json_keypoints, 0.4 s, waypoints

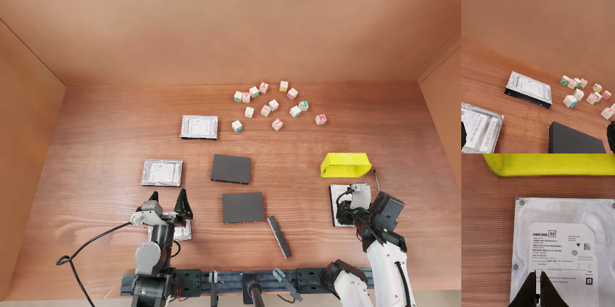R 228 -325 61, 55 -3 -84, -4 -100 0, 3. L 239 230 185, 100 -6 -7, -3 -92 39, 91. Camera 74 56 881, 38 0 -92, -1 -100 0
{"right": {"points": [162.7, -321.9, 161.5, 228.9, -313.4, 61.1, 227.9, -336.4, 61.1]}, "left": {"points": [119.9, 237.4, 192.9, 237.9, 179.4, 206.5, 240.9, 281.6, 163.3]}}

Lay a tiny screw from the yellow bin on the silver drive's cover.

{"right": {"points": [134.0, -312.2, 161.4, 195.3, -307.3, 57.9, 194.9, -327.3, 58.7]}, "left": {"points": [119.8, 237.4, 192.8, 237.9, 179.4, 206.6, 240.9, 281.6, 163.3]}}
